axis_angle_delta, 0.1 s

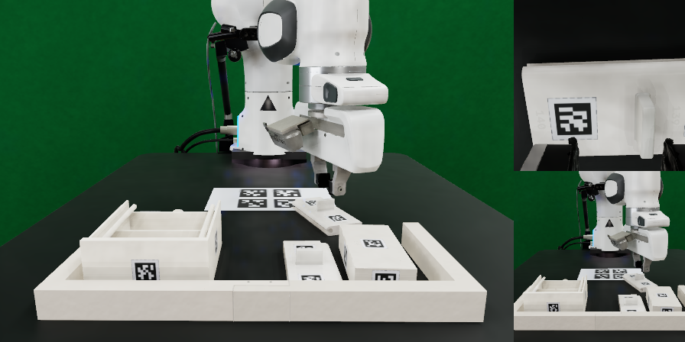R 419 85 62, -1 1 -100, -95 -31 0, 34. Camera 999 -6 214, -97 -2 -23, -2 100 0

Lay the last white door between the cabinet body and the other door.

position: -1.0 -0.3 0.0; rotation: -0.45 -0.42 0.79 0.8; gripper: 3.5
